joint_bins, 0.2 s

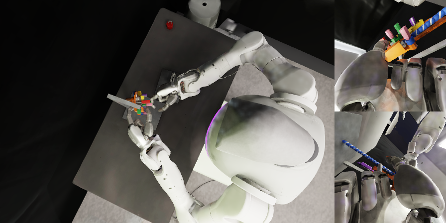R joints 51 -41 11 96 -66 -21 0, 440 37 154, 4 93 -36, -98 11 18, 20, tips -50 -73 198, -47 -98 196, -29 -70 100, -9 -76 95, 8 -85 85. L joints 19 -44 63 111 -77 -10 -10, 489 85 285, 32 -93 -20, 94 33 -3, 49, tips -51 68 197, -49 126 197, -23 78 97, -4 79 90, 17 85 83. Camera 347 107 1089, 4 -9 -100, -90 -44 0

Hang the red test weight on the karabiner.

128 128 128 128 128 128 128 58 128 128 128 128 128 128 128 128 128 128 128 128 128 128 128 125 125 130 130 130 127 129 132 128 128 128 128 128 128 128 128 128 128 128 128 128 128 128
